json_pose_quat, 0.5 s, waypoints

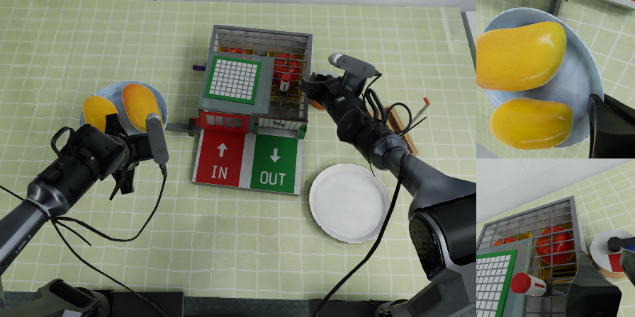R 478 -168 138, 82 14 -56, -8 -93 -36, 40. L 284 228 152, 38 8 -92, -89 -22 -39, 3. Camera -6 0 850, 38 2 -92, 4 -100 0
{"right": {"position": [0.478, -0.168, 0.138], "rotation": [0.143, -0.874, 0.118, -0.448], "gripper": 0.040}, "left": {"position": [0.284, 0.228, 0.152], "rotation": [0.151, -0.772, 0.604, -0.127], "gripper": 0.003}}

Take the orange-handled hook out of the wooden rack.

{"right": {"position": [0.409, -0.216, 0.134], "rotation": [0.046, -0.802, 0.279, -0.526]}, "left": {"position": [0.233, 0.310, 0.072], "rotation": [0.170, -0.843, 0.501, -0.098], "gripper": 0.000}}
